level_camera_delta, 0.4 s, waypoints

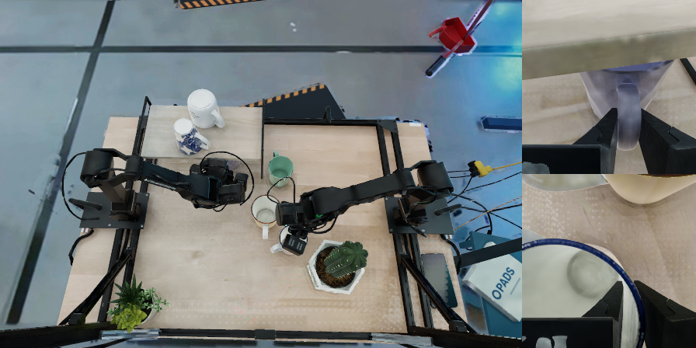R 111 958 227, -21 98 -3, 39 11 91, 7. L -121 951 436, 16 57 81, 98 0 -20, 12. Camera 1037, 0 92 40, 100 0 0

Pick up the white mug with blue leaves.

R500500500500500500493 L502508511501499500488
